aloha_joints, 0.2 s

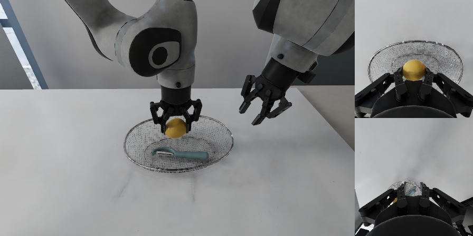R joints -14 5 17 -144 32 143 -10, 446 -223 131, -5 34 -94, -85 -51 -14, 42. L joints -12 23 -23 -129 16 149 -98, 437 -16 83, -2 0 -100, 11 -99 0, 56. Camera -2 -16 481, 77 -1 -63, 0 -100 1
[-0.203, 0.407, -0.395, -2.245, 0.277, 2.593, -1.712, 0.65, -0.236, 0.094, 0.301, -2.512, 0.550, 2.495, -0.177, 0.50]

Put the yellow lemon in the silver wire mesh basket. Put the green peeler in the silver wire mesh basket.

[-0.233, 0.434, -0.366, -2.242, 0.302, 2.626, -1.763, 0.19, -0.238, 0.096, 0.301, -2.513, 0.547, 2.498, -0.258, 0.49]
